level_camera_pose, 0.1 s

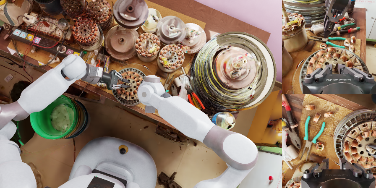R 56 1244 208, 2 96 29, -100 0 9, 25. L -41 1271 202, 76 64 -12, -16 0 -99, 15. Camera 1351, 1 99 12, 100 -1 0
R514811302502596529400500509025 L490818300576564488484500401015

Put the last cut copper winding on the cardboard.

R508811300502595531400500504023 L490818301576564488484500401000
